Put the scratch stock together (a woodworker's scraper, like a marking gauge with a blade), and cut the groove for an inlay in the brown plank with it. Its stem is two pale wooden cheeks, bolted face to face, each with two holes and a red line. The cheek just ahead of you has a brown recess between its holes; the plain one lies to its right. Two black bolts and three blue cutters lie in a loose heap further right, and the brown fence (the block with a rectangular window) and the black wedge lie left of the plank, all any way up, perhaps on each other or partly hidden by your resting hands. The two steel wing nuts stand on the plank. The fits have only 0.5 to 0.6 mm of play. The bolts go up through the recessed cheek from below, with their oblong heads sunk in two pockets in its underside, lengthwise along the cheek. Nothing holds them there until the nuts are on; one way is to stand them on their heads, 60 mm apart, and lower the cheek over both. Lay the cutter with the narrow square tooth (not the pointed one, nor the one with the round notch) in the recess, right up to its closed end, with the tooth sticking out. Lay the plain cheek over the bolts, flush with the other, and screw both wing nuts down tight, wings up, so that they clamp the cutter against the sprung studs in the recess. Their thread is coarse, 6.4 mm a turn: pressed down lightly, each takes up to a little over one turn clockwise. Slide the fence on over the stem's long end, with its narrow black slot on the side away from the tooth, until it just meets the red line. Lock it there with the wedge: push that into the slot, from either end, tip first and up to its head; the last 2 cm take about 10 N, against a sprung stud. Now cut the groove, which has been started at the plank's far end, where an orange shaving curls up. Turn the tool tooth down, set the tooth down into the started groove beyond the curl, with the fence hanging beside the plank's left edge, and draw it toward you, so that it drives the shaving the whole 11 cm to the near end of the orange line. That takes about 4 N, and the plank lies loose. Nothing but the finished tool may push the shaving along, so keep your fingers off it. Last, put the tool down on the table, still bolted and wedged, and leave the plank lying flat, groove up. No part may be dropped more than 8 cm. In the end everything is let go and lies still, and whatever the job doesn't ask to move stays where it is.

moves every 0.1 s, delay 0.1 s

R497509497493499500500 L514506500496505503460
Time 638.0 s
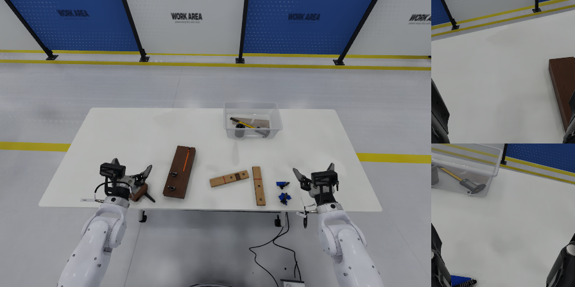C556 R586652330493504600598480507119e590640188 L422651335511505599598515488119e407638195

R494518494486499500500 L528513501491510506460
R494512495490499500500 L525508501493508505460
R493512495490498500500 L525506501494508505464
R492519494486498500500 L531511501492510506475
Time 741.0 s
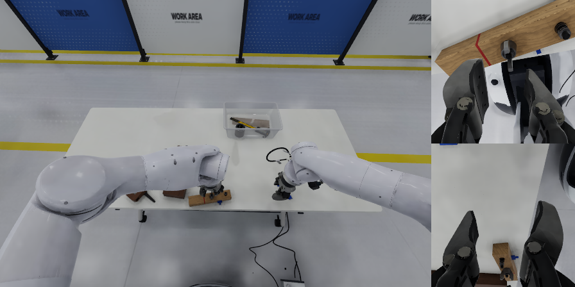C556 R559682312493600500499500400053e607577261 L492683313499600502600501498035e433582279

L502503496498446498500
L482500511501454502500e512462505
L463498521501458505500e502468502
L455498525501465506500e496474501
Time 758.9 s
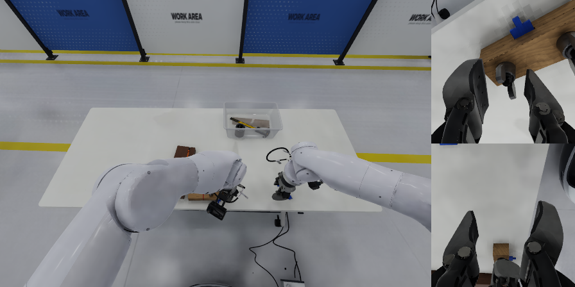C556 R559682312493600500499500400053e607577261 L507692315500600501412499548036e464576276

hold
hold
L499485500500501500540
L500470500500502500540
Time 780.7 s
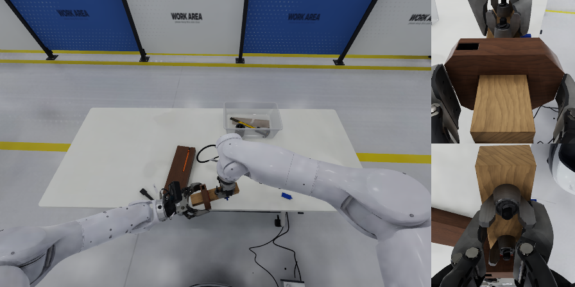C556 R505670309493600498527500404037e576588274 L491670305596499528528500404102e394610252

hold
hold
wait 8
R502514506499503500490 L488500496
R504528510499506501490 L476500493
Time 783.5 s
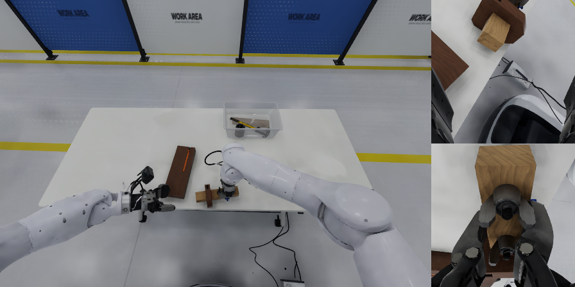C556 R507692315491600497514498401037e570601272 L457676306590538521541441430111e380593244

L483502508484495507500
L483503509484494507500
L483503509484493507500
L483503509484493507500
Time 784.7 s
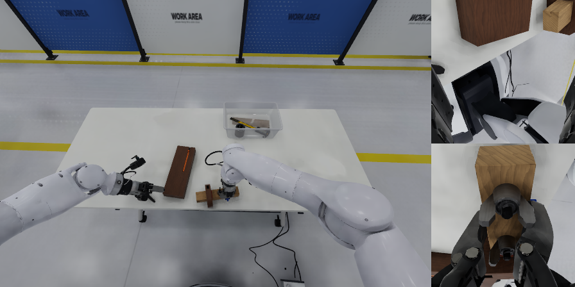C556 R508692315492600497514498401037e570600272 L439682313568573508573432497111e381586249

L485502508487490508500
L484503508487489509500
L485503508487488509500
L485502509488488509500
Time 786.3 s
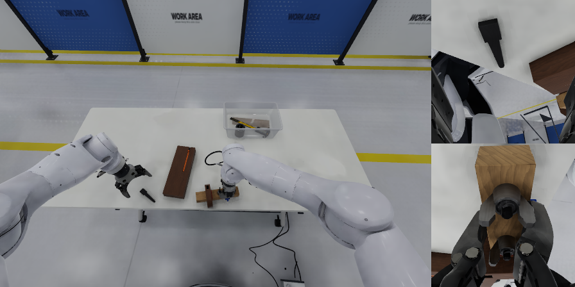C556 R508692315492600497514498401037e570600272 L418687322528595488569489571111e394586263

L493501503496494504500
L493502503496493505500
L493502503496494505500
L495501502497495504500
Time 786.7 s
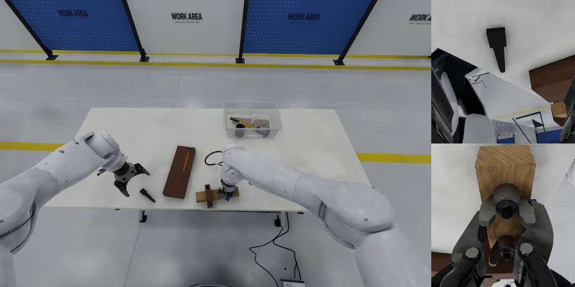C556 R508692315492600497514498401037e570600272 L416688323523596485564497577111e397587265

L497500502499498502500
hold
hold
hold
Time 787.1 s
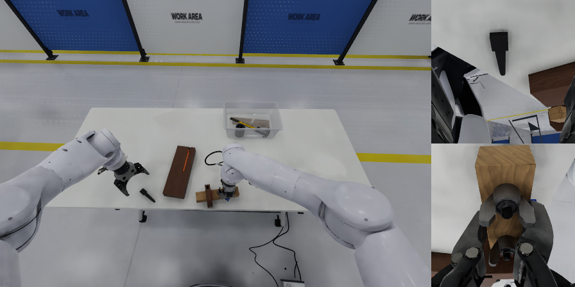C556 R508692315492600497514498401037e570600272 L415688323521597484562500578111e399588266

hold
L500505499500499500460
L500509497500499500460
L501511497500499500460
L501511498500499500460
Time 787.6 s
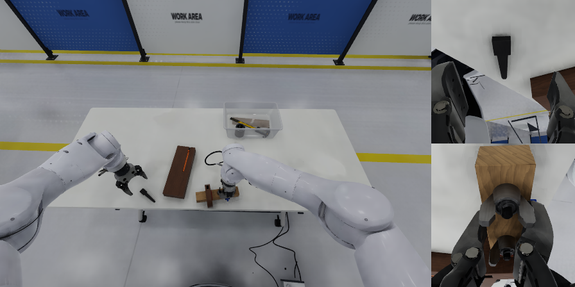C556 R508692315492600497514498401037e570600272 L414690322521597484561500579075e399589266

L501511498500499500468
L501511497500499500482
L501511498500500499494
L501511499
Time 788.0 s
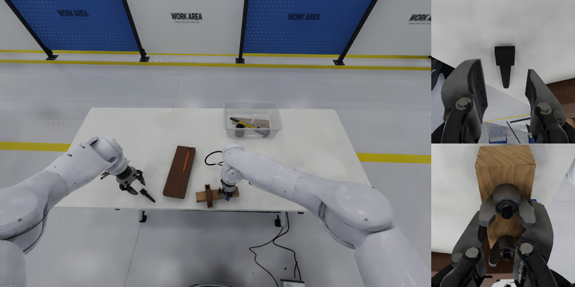C556 R508692315492600497514498401037e570600272 L414695321521597484561500579038e400591266

L501508499
L501506499
L501506501
L501507501
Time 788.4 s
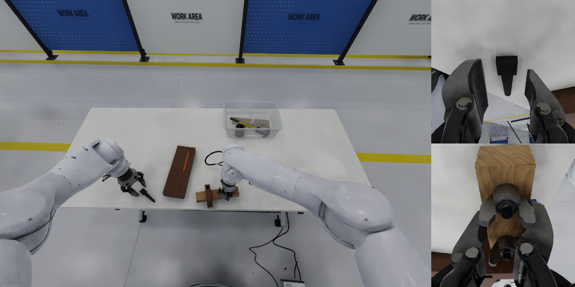C556 R508692315492600497514498401037e570600272 L414698321521596484561500579037e401594266

L501505500
L501504500
L501504501
L502503501
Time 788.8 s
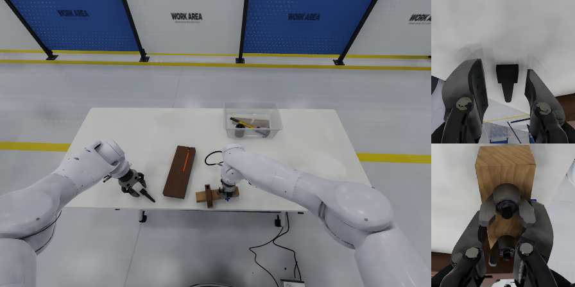C556 R508692315492600497514498401037e570600272 L414701321521596484561500579037e403595266

L502501500
hold
hold
hold
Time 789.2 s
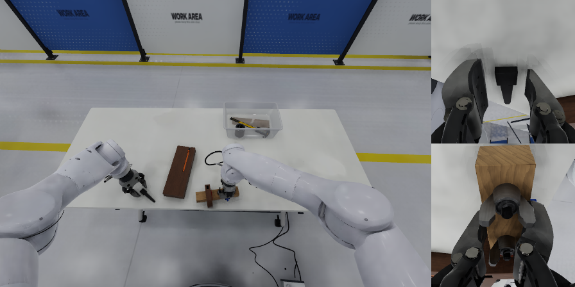C556 R508692315492600497514498401037e570600272 L415701321521596484561500579037e403596266

L501500500500499500463
L500499500500499500463
L500499500500500500476
L499499501500500500482
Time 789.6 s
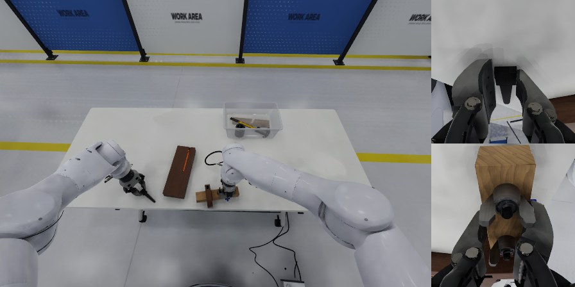C556 R508692315492600497514498401037e570600272 L415701321521596484561500579019e403596266

L499499501500500500482
L500500501500500501482
hold
hold
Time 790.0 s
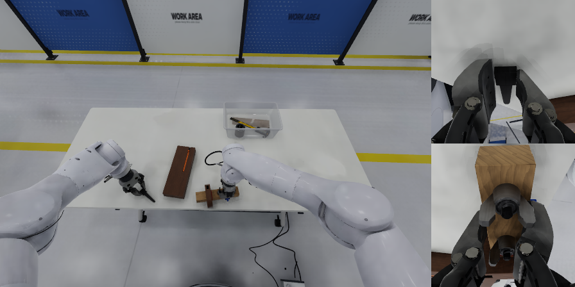C556 R508692315492600497514498401037e570600272 L415701321521596484561500580019e403596266

hold
hold
L500487500
L499475500
L498468502
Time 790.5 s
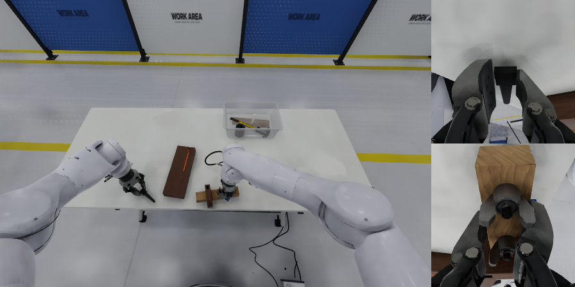C556 R508692315492600497514498401037e570600272 L415696321521596483561501579019e401593266

L498468501
L499480501505520496490
L499492501510541493490
L499499498510547492490
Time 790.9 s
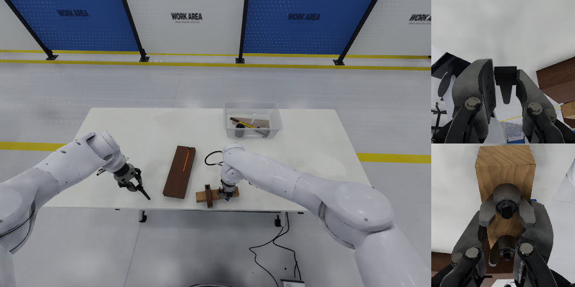C556 R508692315492600497514498401037e570600272 L415688321521597485581492558019e397586265

L501500498509547492490
L500500499510548493490
L500500500510548493490e498503498
L501499500510547492490e497505497
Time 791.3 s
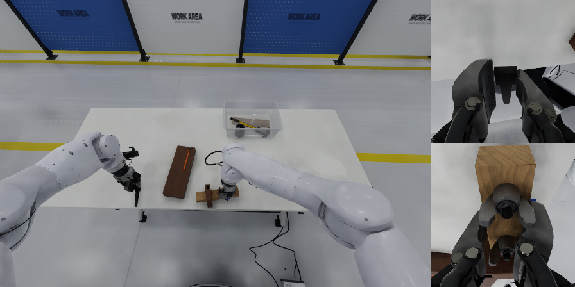C556 R508692315492600497514498401037e570600272 L414688321520597484598479497019e398585266

L502500499510546491490
L500501499510547491490
L501500499510547492490
L514493500510527490490
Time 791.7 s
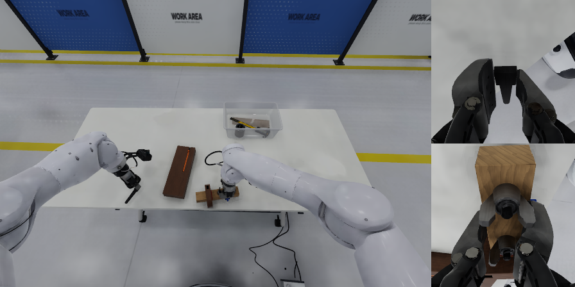C556 R508692315492600497514498401037e570600272 L415688321521597484568474432019e397586265

L529485499508509487490
L524486499506502490490
L525486499506502489490e484501485
L530484499508503487490e483503483
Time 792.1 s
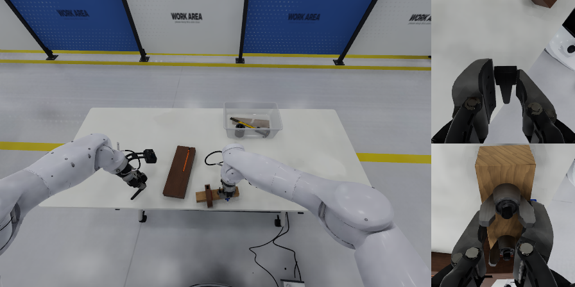C556 R508692315492600497514498401037e570600272 L425683321534594491550474418019e392583261

L526487499506502489490
L525488498506502490490
L530485499507502488490
L525487498506502489490
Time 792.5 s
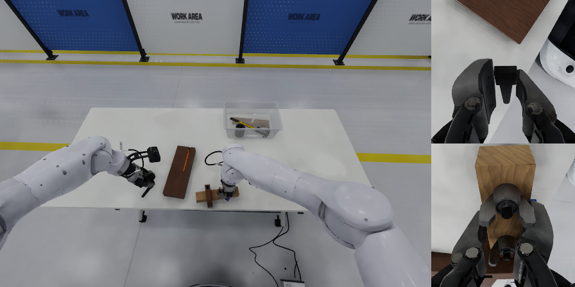C556 R508692315492600497514498401037e570600272 L435678321547588498544475414019e387584257

L524488498506502489490
L529486498507502488490
L525488498505502490490
L525487498506502489490
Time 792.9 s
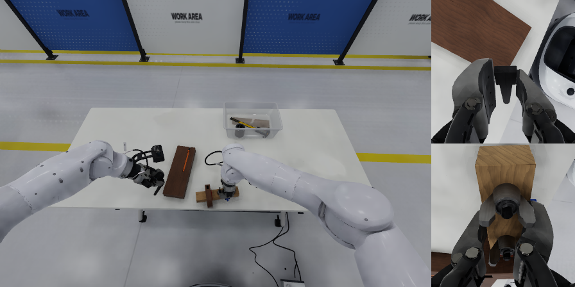C556 R508692315492600497514498401037e570600272 L447672321562579504536477410019e384584253

L529485498507502487490
L524488497505502490490
L524488498506502490490
L529485500508502488490
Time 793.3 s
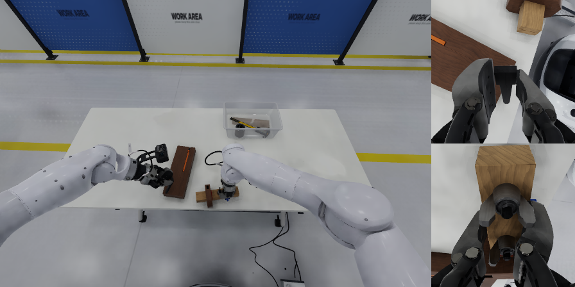C556 R508692315492600497514498401037e570600272 L457667321572569509531480407019e383586252

L525488498505502490490
L525488498505502490490
L530485499507503487490
L526488497506503489490
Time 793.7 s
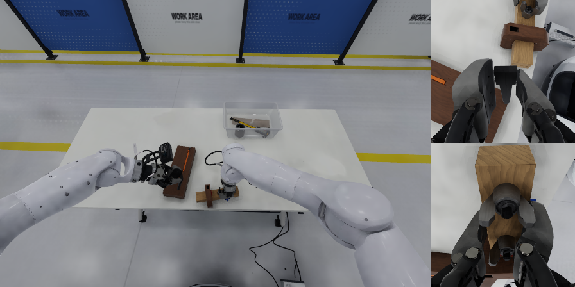C556 R508692315492600497514498401037e570600272 L467661321582555512525484404019e384588251

L525489498506502490490
L527487499506502489490
L526488498505503490490
L514494498503501495490
